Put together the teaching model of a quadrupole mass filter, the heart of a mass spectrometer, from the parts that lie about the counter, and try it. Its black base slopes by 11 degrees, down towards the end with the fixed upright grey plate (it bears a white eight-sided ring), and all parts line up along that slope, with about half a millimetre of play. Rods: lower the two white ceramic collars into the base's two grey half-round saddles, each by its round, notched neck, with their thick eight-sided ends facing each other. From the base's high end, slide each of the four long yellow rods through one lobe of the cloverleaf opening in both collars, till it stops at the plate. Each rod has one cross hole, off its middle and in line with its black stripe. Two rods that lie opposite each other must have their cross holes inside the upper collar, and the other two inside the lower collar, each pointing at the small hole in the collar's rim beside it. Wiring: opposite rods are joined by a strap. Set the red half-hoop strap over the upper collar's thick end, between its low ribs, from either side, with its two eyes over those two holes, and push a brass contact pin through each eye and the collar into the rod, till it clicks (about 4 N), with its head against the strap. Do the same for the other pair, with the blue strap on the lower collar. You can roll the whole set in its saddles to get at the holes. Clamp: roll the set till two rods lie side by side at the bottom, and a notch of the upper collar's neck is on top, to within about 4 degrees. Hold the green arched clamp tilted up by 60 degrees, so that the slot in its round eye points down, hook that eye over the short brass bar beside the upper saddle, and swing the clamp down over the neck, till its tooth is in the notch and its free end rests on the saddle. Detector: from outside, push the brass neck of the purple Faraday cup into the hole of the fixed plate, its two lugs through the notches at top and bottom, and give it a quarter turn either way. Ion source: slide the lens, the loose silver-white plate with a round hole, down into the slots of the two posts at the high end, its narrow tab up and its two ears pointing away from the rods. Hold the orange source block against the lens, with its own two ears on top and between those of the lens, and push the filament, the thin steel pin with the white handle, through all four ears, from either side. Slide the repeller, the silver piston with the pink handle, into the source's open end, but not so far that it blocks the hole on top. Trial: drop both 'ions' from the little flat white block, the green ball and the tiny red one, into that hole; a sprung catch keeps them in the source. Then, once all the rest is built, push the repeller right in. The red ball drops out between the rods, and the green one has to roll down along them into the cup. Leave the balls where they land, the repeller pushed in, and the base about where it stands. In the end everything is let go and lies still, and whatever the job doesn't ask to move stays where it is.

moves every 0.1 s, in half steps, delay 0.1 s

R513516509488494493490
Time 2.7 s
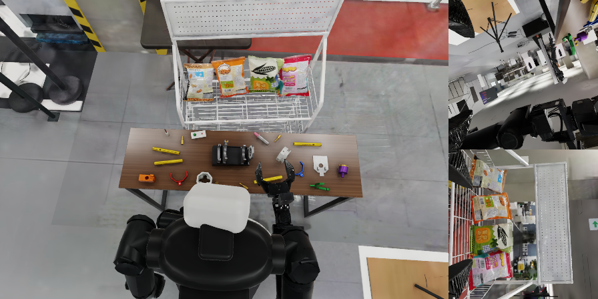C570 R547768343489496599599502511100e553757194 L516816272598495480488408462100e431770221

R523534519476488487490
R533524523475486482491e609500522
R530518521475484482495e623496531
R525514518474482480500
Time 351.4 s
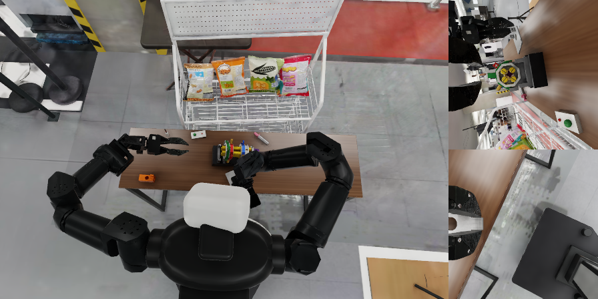C570 R516820317500600498408499461020e583704313 L458786357593536504503481598023e372723283

R431508511500494500490
R451506510502496500490
R461506510
R465504509500498500490
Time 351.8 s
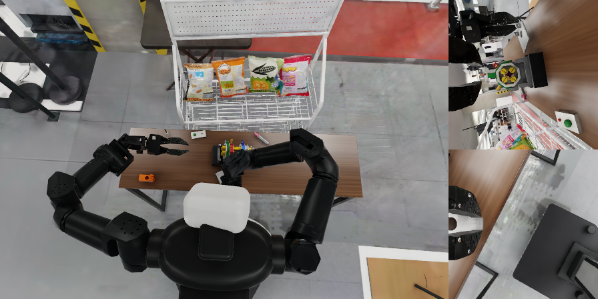C570 R505821319500600499409499458020e572706318 L458786357593536504503481598023e372723283

R468504510
R475502508500496500490
R481502505e492520500
R481502505e498524499
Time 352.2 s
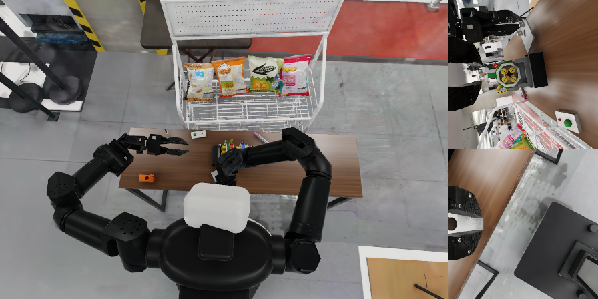C570 R499822320501600499410500456020e567707319 L458786357593536504503481598023e372723283

R482502502
R483500504
R483500504
R488500503
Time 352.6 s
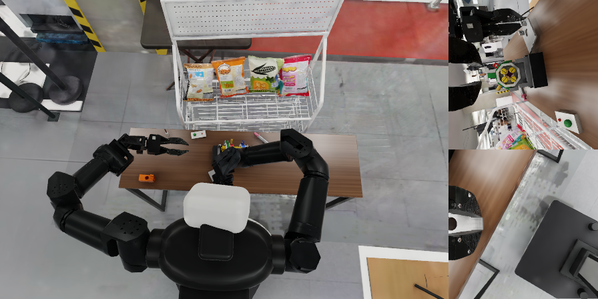C570 R496823321500600498410499456020e565711319 L458786357593536504503481598023e372723283

R494500501e503514497
Re505514497
hold
hold
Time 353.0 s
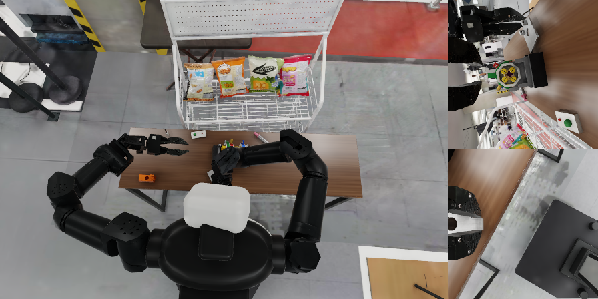C570 R495823321500600498410499456020e565712319 L458786357593536504503481598023e372723283

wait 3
R498506500500498502490
R497512503
R498512500
R500512500
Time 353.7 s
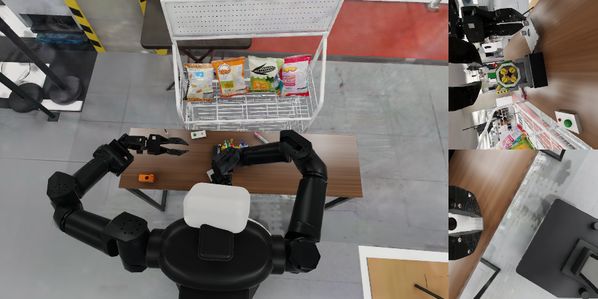C570 R495824322499600499411499455020e565713319 L458786357593536504503481598023e372723283

R500514498502498500490e505524495
R500512498e507526494
R497508495
R496504501
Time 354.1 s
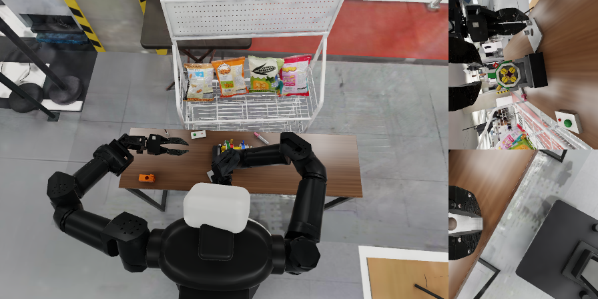C570 R495826321500600500411500454020e565717318 L458786357593536504503481598023e372723283

R498506500
R498506499
R499504496e507512496
R500502498e507512496
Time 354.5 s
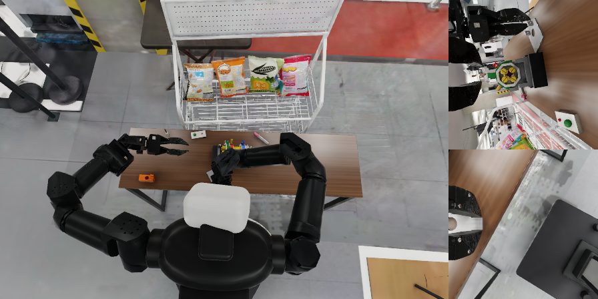C570 R495827322500600500411500454020e565717318 L458786357593536504503481598023e372723283

hold
hold
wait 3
R500500498500500500514
R500500500500498500510
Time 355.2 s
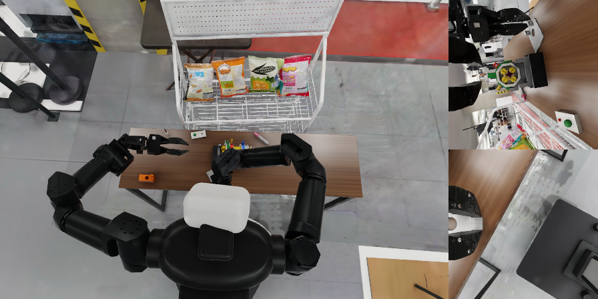C570 R494827322500600500411500454020e566719317 L458786357593536504503481598023e372723283

R500500500500498500508
hold
hold
hold
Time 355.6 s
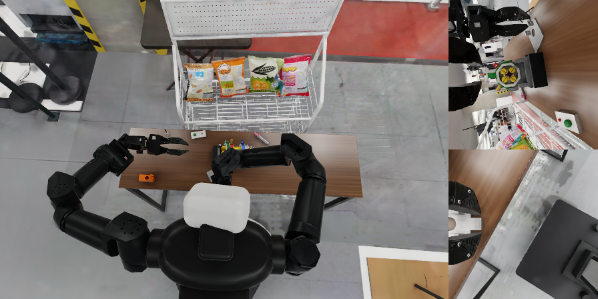C570 R495827322500600500411499454028e566719317 L458786357593536504503481598023e371722283

R499468502 L511508493493488504540
R500438502 L523516484485476506540
R496444501 L523512476488484503540
R507448504 L519508479490486502540
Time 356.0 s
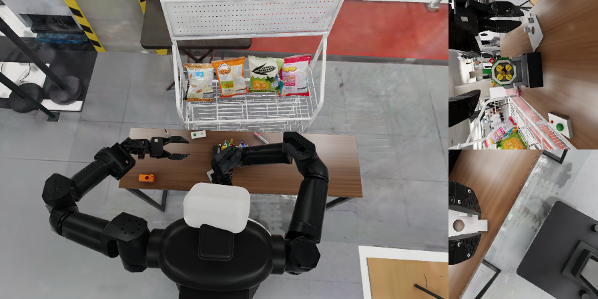C570 R495820323500600500411500454028e567715318 L461788355592539511494486599056e369720280

R521440509 L517512485487480505529
R523432519 L520508481487480505518
R535444522 L518506481489482505507
R546456528 L518504483489482505500
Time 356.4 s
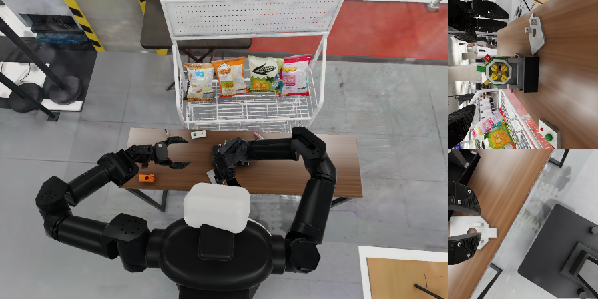C570 R499809325500600500411500454028e572708317 L464790353588543521480494598089e367717276

R552460532 L519506485488482503500
R533472523 L514500488492488502500
R536476528 L512504489492488502500
R547474531 L512504491491484504500
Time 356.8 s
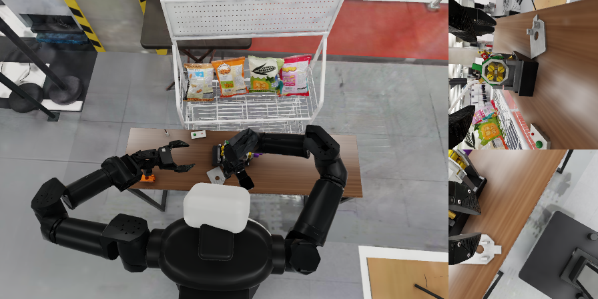C570 R508803330500600500412500453028e579703315 L466792351584547528468500595090e366715274

R558470543 L517506485487482505500
R538480529 L514500488492488502500
R538482529 L512498491494488501500
R550478533 L510506491491482504500
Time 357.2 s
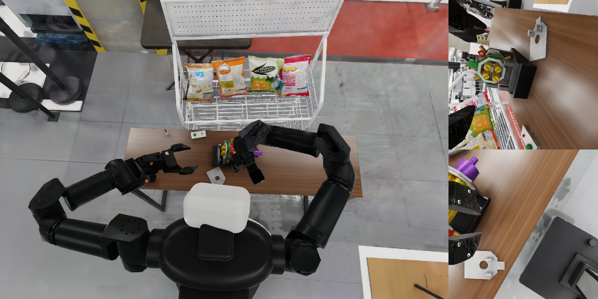C570 R517799336500600499412499453028e584699313 L469793349579552534457506590090e365714273

R561474544 L517504485487482505500
R538482529 L514500490492490502500
R538482529 L515496494494490501500
R548478533 L515504492490482502500
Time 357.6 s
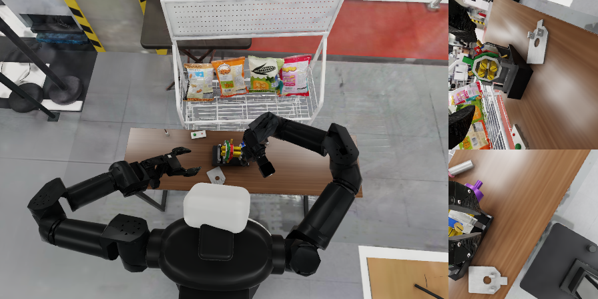C570 R527795342500600499412499453028e588697311 L470794347572557539447510584090e365714273

R561474544 L522502488488482503500
R539482531 L516502490492490502500
R538480529 L516500492492488502500
R548474533 L516504492489480505500
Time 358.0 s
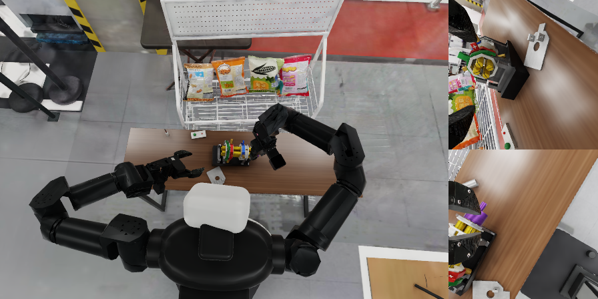C570 R537791348500600499412500453028e590695309 L472796345566562543437514576090e366715275

R551474537 L523500486488482503500
R526484522e501482498 L523502486486478503500
R506494507e500486498 L521508486483472506500
L530508480481472507500
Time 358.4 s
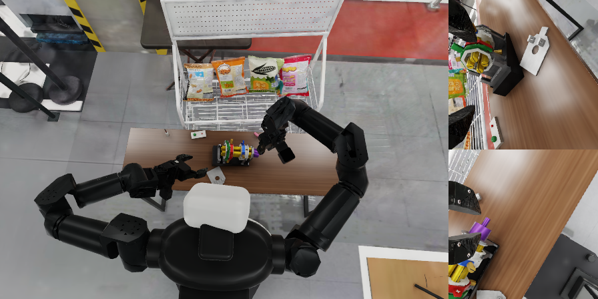C570 R544788353499600500411499454028e591693308 L474797344555569547423518562090e368718278

L530506480481472507500
L530506480483472504500
L530508480483472504500e535550530
L530512478481472507500e541556531
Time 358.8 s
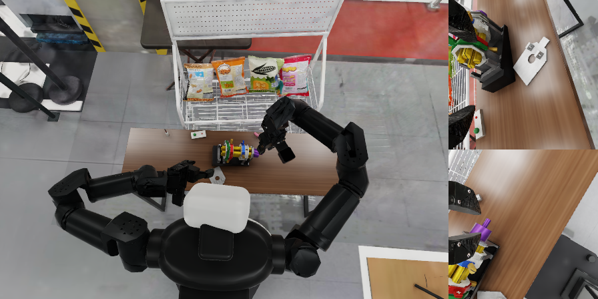C570 R544788353500600500411500454028e591692308 L478799341539578549411520540090e373724285

L532512480481470505500
L528514481481470505500
L526516481481470505500
L528516481481470505500
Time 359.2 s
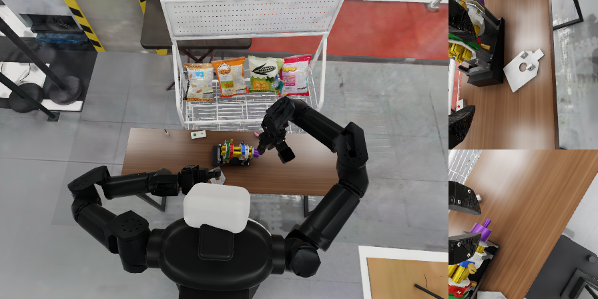C570 R544788353500600500411500454028e591692308 L482802337524586545403519515090e382735291

L528518481479470507500
L528520481479470507500
L529520482481470507500
L527524483481470507500
